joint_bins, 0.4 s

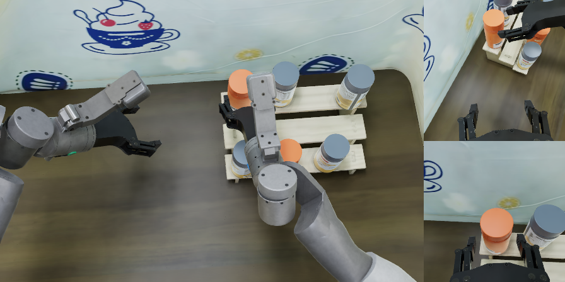R joints 22 12 -41 -101 50 41 -53, 551 -42 226, 86 9 -50, 10 -99 0, 61. L joints -45 49 38 -99 -25 55 -55, 489 143 271, 31 -59 -74, -89 -46 0, 72. Camera 134 50 1177, 33 -2 -94, -7 -100 0

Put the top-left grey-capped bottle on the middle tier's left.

117 155 145 98 142 141 138 213 128 128 128 128 128 128 128 254
